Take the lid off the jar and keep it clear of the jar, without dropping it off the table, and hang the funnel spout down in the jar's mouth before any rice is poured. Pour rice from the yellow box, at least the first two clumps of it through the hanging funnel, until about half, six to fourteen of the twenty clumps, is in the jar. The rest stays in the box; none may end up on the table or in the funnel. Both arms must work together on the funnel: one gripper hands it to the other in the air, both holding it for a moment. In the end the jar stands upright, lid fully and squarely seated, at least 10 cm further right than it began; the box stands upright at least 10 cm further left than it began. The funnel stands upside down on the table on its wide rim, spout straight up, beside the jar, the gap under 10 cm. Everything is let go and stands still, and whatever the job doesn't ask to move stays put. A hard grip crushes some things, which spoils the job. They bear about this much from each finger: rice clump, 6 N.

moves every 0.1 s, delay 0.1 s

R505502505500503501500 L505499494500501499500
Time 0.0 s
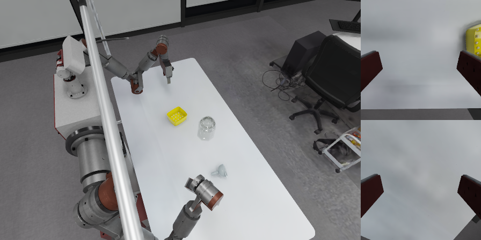C554 R526749318522597511585486450084e484737264 L471743521502600501534500406084e419729511

R510504510500507502500 L511498486500503497500
R518507519499513503500 L521496474499506494500
R526510526498518504500 L529495463498508492500
R533512533497521505500e523491542 L535494455499510490500
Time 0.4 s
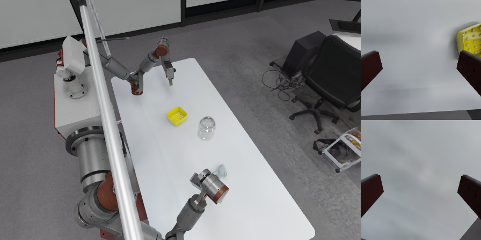C554 R531752322519598506577489437084e488736272 L477742514507600499529497404084e421729507

R538514538496525505500e524487548 L539493451499510489500e511499484
R540514540496526504500 L539493450499510489500e510498486
R539514540496526504500 L539493450500511489500
R538514539495525503500 L540492449500511489500
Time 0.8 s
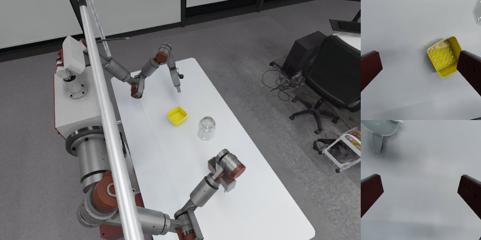C554 R548759337511599494548490413084e497731292 L494739493523597496514492401084e425728500

R539514540494525502500 L539492449500511489500
R534512535494522501500 L539493450501510488500
R529510531495519500500 L539492449501510488500e509494493
R521507522497513500500 L539493449501510489500e510492497
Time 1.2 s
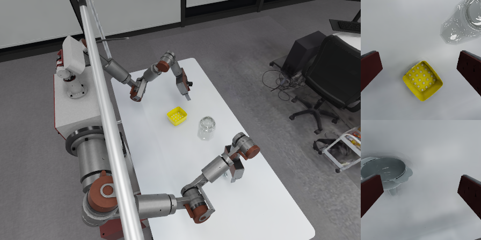C554 R564765352503598483513482402084e505719314 L511736472539592492498492400084e430727492

R513503515498507500500 L539494450502510489500
R506501508498504500500 L539498450502509489500
R502500503e497498509 L539501449502508489500
Re495502506 L534505454502507491500e510490497
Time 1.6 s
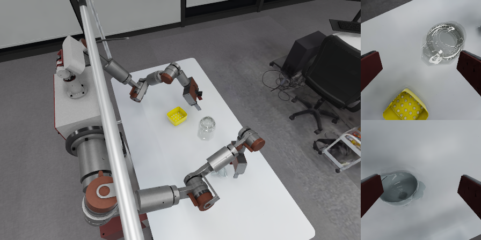C554 R569766357500598479503479402084e508712322 L528735451552584488484496401084e434724488

R499501502 L530508459501506493500e511488502
L521506473501504495500
L512503482501502497500
L505501489
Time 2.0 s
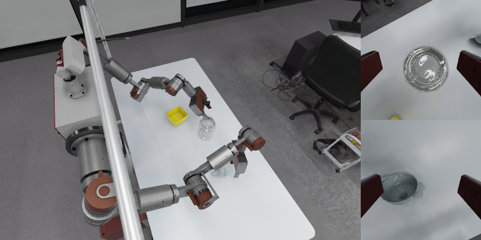C554 R569765357501598479503479402084e507711324 L539739437558580486477499403084e437721486

L501499495e502497505
L500498498e502497507
L500498499
L499499497
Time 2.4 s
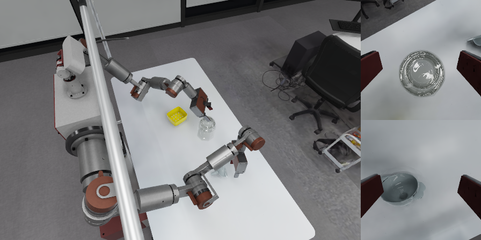C554 R569765357501598479503479402084e507711324 L540739435559579485477500403084e438720486

L499499497
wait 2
R500507499501500499460 L500504499
R499513497501499499460 L500508499
R498527494500498499479 L499515499
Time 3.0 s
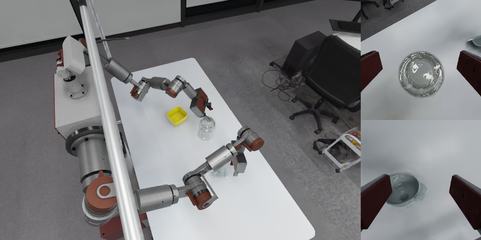C554 R569767357502598480503479402057e506713323 L541739434560579485476500403084e438721487

R497537492500498499495 L498522498
R491533492 L498524498500501500500e492508506
R486525493 L499523498e492507506
R486517495 L499517499
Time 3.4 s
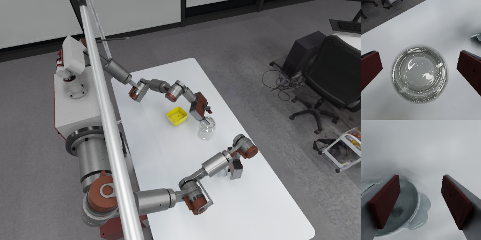C554 R566780355503598480505480402046e502720320 L540748434560579485475500403084e435724487

R487511497 L499512499
R491507498e489510500 L500506499500500500460
R494505498e491507501 L499502500500500500460
R497502499500500500463 L499500500500500500480
